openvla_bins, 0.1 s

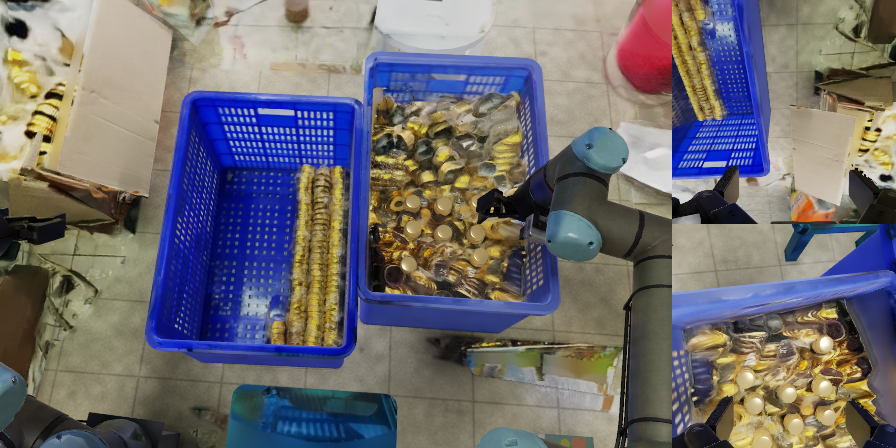R 323 6 1096, -23 37 90, -94 -31 -12, 88. L -473 -11 873, 6 -19 98, -99 -11 4, 88. Camera 1550, 0 -33 -94

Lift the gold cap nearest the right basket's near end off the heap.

108 134 153 114 131 127 255 128 128 128 128 128 128 255
